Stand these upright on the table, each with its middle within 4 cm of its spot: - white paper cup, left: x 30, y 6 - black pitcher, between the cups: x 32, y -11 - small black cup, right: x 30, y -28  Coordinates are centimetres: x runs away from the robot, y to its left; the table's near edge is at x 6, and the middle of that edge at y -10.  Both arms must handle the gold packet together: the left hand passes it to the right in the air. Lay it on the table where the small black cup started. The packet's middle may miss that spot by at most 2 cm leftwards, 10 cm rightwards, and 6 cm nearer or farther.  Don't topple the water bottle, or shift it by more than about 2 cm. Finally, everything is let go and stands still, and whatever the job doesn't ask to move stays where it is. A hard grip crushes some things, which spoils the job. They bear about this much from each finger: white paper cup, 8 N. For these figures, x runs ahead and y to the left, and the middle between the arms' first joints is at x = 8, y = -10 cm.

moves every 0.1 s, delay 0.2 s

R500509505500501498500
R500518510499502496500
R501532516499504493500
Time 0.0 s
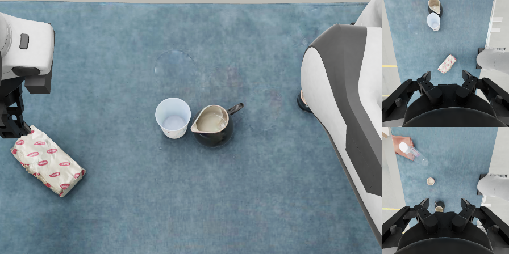C572 R563677319498600501502501400085e564594201 L439681316501600498503498400085e439594199

R502545520497506490500
R503551521496506489500
R504554523496506488500
R504554524496506488500
R504553525496507488500
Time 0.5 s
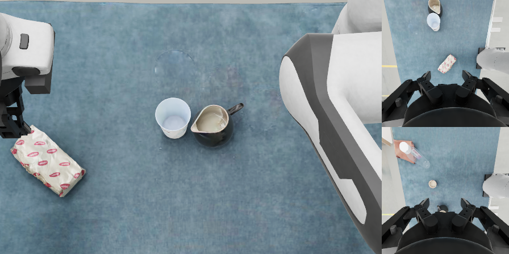C572 R562689326509600501496502400085e562590211 L439681316501600498503498400085e439594199

R504553525496507489500
R504552526496507489500
R503551528496506489500
R502550529496506489500
R501551530497506490500
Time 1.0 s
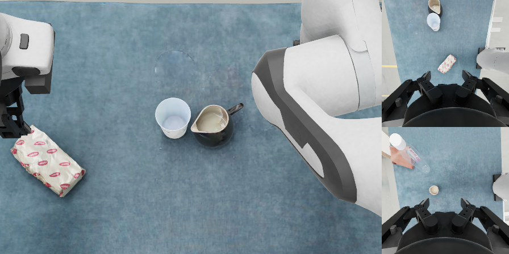C572 R563704332522598498489501401085e560587229 L439681316501600498503498400085e439594199

R500552531497507490500
R500551530497506491500
R500547527497506492500
R500541525497505493500
R500535521498504494500
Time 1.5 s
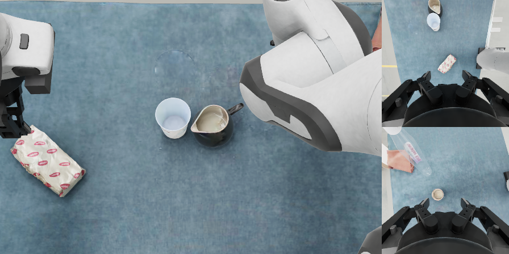C572 R563720340534594494482500402085e560588251 L439681316501600498503498400085e439594199

R500528518498504495500
R500523514498503496500
R500518511498502496500
R501515509499502496500
R501514508499502495500
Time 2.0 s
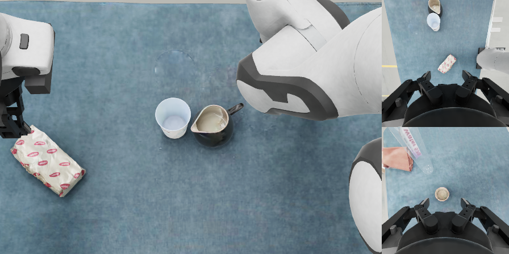C572 R563729346538592492478500402085e562591266 L439681316501600498503498400085e439594199

R500514507499502495500
R500515506498502496500
R499514506498501496500
R500511505498501497500
R501509504499501497500
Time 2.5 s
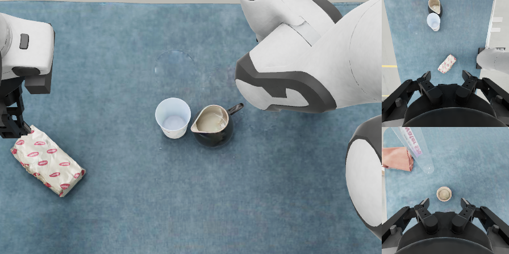C572 R563732348540591491477500403085e562593270 L439681316501600498503498400085e439594199

R501507503
R501506502
R501506502
R501505502
R501505502
